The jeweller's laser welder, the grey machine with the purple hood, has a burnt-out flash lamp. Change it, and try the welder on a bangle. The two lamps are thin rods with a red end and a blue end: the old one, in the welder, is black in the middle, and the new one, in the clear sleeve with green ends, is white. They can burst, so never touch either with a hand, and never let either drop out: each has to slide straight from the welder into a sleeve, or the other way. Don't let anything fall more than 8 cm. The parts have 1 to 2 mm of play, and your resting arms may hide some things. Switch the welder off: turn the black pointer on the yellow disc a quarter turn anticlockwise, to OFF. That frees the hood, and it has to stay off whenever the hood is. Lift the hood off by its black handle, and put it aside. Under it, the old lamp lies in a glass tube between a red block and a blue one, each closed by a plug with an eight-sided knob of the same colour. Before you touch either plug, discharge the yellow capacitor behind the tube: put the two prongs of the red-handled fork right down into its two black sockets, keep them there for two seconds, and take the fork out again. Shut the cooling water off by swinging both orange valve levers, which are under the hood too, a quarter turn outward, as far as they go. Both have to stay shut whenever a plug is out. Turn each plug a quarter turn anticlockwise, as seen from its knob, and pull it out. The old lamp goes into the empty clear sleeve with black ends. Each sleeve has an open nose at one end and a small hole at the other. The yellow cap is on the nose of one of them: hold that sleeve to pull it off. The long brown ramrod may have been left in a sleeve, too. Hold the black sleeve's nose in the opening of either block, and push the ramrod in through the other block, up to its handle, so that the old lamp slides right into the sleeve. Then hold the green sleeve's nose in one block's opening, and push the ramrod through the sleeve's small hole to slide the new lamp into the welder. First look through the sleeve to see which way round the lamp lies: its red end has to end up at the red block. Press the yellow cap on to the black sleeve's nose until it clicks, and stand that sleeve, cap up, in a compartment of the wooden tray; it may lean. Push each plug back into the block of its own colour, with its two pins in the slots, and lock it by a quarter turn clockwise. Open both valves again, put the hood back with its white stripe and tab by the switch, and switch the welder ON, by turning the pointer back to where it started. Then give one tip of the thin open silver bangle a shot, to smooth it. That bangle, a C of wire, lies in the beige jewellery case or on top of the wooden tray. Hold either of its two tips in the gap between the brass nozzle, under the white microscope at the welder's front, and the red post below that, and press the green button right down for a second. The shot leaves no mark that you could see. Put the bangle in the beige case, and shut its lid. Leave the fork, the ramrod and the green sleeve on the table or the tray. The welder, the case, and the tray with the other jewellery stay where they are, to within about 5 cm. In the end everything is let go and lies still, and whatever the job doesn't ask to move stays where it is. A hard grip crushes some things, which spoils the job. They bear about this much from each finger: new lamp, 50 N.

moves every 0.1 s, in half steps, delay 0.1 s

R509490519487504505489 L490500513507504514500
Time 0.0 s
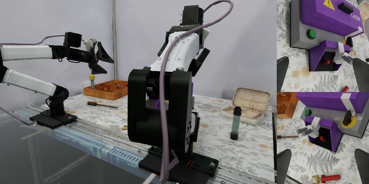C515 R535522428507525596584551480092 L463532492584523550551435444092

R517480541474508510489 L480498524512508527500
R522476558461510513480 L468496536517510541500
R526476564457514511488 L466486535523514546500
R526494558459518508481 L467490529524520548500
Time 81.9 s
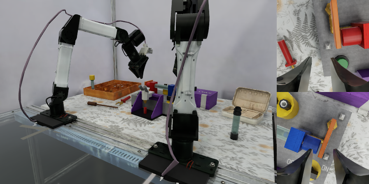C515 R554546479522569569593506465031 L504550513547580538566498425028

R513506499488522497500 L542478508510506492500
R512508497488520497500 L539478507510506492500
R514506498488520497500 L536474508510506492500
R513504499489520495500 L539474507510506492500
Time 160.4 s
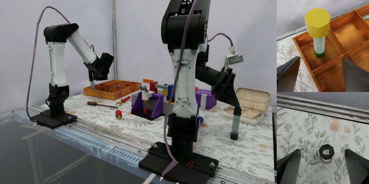C515 R590553410587540470465504406064 L429561552451522584586500550061

R515468487485504484500
R514470489486504487500
R512472488486504487500
R511474490488504488500
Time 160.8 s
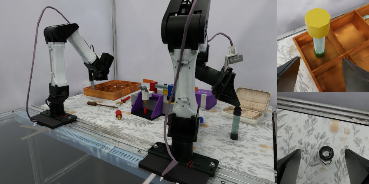C515 R590552410587539469465505406064 L429561552451522584586500550061

R510476487485504489500
R510476487485504489500
R511476490485504489500
R511476490488504488500
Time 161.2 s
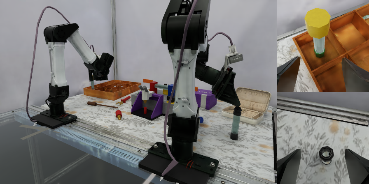C515 R590552409587538469465504406064 L429561552451522584586500550061

R511478490488504488500
R511478490488504488500
R511478490488504488500
R511478490488502488500
R511478490488504488500
R510494487486504487500 L491504509503510499500
R511510485487504485500 L485508518503520499500
R509526484485504484500 L480512526505528498500
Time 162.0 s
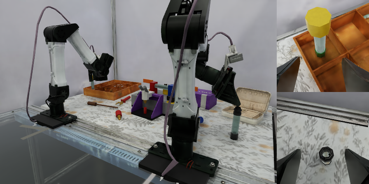C515 R590552409587538469465504406064 L428562551452522585587502549061

R510540483485502484500 L485506537509534495500
R510540487488502483500 L501494538510532493500
R512538492490502482500 L514486533510528493500
R512534497490502484500 L521484527509524495500
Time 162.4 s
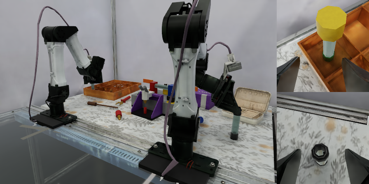C515 R590560407587536468464502407064 L422565553460522589591502541061

R512536497489502486500 L517490521506520496500
R511534496491502487500 L510496518504516495500
R509530495491502485500 L505500518503512497500
R509524495491502485500 L505502518503512497500
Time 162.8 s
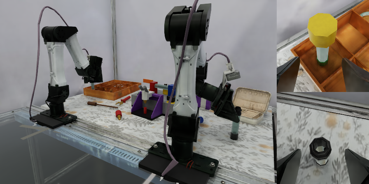C515 R590567408587536467464501407064 L423564556467521592594500534061

R509520495491502485500 L505504518503512497500
R510508493493502486500 L502514525503512497500
R508498493493502486500 L499522532501510498500
R508490493492502488500 L499532537500508500500
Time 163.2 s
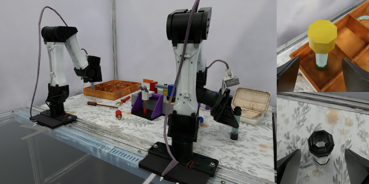C515 R590572408588535467464502407064 L422564558470519593595498531061

R507488490490502489500 L501532538500508500500
R505488489488502488500 L508520536503508499500
R505490489488502488500 L509510535503506497500
R505490489488502488500 L509504533503506497500
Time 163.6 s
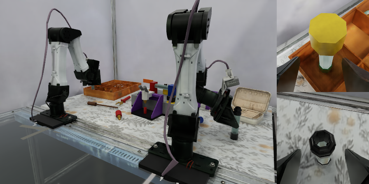C515 R591572408588535467464503407064 L420570560470521593595501530061

R505490489488502488500 L509502533503506497500
R505488489488502488500 L508506530501506498500
R506488487488502488500 L509510528
R506488487488502488500 L507512527498504499500
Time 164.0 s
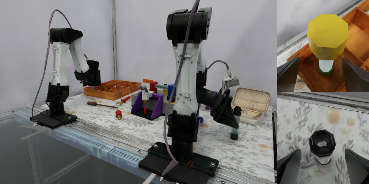C515 R591572408588535467464503407064 L420571562471522593595501530061

R506488487487502490500 L509508524
R505488489487500490500 L510504522
R505488489488500488500 L511502520
R505488489488500488500 L509502519
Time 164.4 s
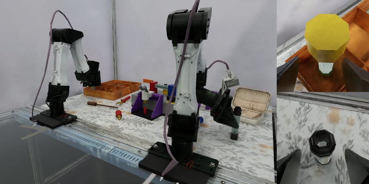C515 R591572408588535467464504407064 L420572563471522593595502530061

R506488487487502490500 L510502518
R506488487487502490500 L510502518
R504486486485502489500 L510504518
R506486487485500489500 L510504518
R506486487485500489500 L510504518
R505486489487502490500 L510504518
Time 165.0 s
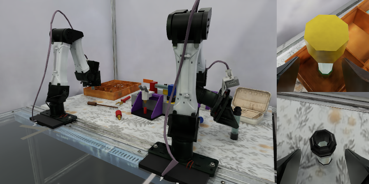C515 R591572408588535468464504407064 L420572563471522593595502530061

R504488486485502489500 L510504518
R504488486485502489500 L509502515
R506486487487502490500 L505500509
R506486487487502490500 L502498505
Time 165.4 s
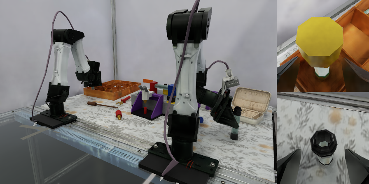C515 R591572409588535468464504407064 L421573564472523593596501529061

R504486486487502490500 L501498503
R506486487487502490500
R506486487487502490500
R506486487487502490500 L501498503
R506486487487502490500 L501498503
R506486487487502490500
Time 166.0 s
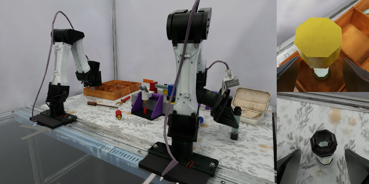C515 R591572409588535468464504407064 L421573565472523593596501528061

R503488488487500490500 L501496503
R502492490488500492500 L501496503
R501494492491500496500
R499498493492500499500
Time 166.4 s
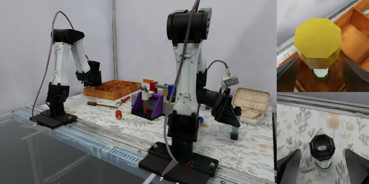C515 R592571408589531466463504407064 L421573565472523593596501528061

R498500495494500499500
R498500495494498499500
R498500495494500499500
R498500495
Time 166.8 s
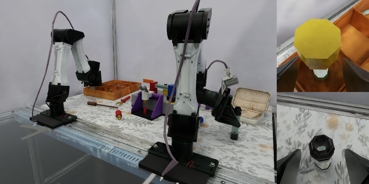C515 R592571407589530466463503407064 L421573565472523593596501528061

R500500496
R500498496
R499498497
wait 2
R499498497
R499506497496500498483 L500500500501500498460
R499512497496500498483 L500500500501500498460
R499512497498500499460 L500480500500500500460
R500508500501500498460 L500460500500500500474
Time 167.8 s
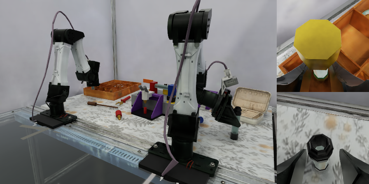C515 R592571407589529465463500407044 L421573565472523593596501528023

R500480500503500499460 L500440500500500500478
R500454500503500499479 L499422497503500499480
R499444502505500502479 L500410500505500498480
R499438508509498504479 L500412500505500498480
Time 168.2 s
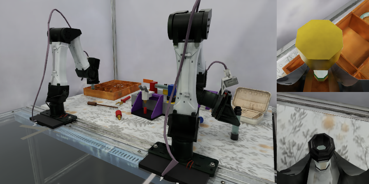C515 R591570406589529464463498407022 L421567565472524593596502528021

R496454509509498509490 L498420499
R490474507507498514490 L497424497
R487486509506498520490 L496444494
R486490511509498524490 L496462494
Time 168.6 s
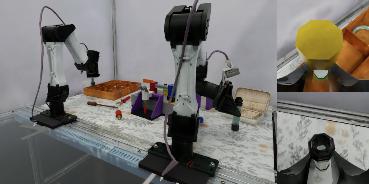C515 R591563407589530465463501407022 L421556566473523594596500528021

R481488518517498534490 L520462485508508512490
R476486520524498544490 L542454475518516523490
R469490521528498554490 L563438467527522532490
R463500518526496560490 L576430458534526535490
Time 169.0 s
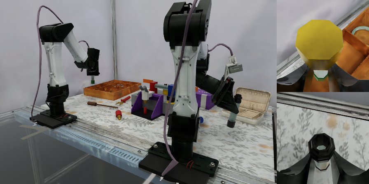C515 R590560409584543467463501407022 L424554564475521595597506524021

R457512518523494565490 L573426456535526538490
R452518518520490566490 L565424457537524539490
R451520522523490565490 L562426456535524540490
R450520523523490565490 L563430454535524540490
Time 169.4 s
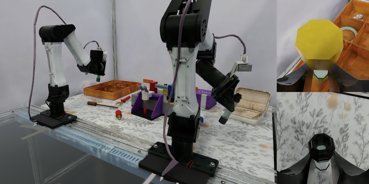C515 R587561410570565471462501408022 L436549559490507599597524509021

R450520528526490564490 L563438452532524541490
R449520530526490564490 L563442452531524543490
R448524532528488565490 L565448453529526544490
R448526533528488565490 L568454452528528545490
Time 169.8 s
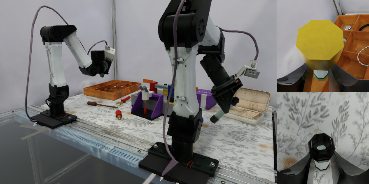C515 R582564411551583478462498408022 L447542554503493600591542500021

R447526535529488566490 L570466453525528546490
R447524540530488564490 L574474452522530547490
R448524542533490563490 L575478455520530548490
R447522544536490562490 L573482454519530550490
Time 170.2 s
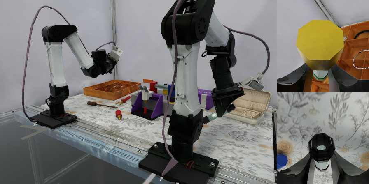C515 R577569412526595484463495407022 L457537548519485597579561494021

R447522544536490562490 L576478453521532551490
R449522545536492560490 L579474452522532549490
R454524543535492558490 L581470451522534547490
R458524540535494553490 L582464449522534547490
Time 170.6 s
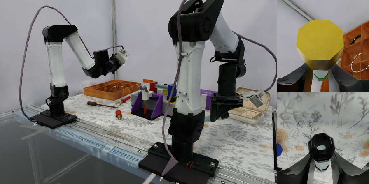C515 R572575414500600493465493406022 L467535543536485592561578489021

R464524536532494545490 L584452450526534545490
R469524534529494537490 L584440450527534543490
R477536531527496528490 L585432448528534541490
R481548529525498522490 L580436449528534541490
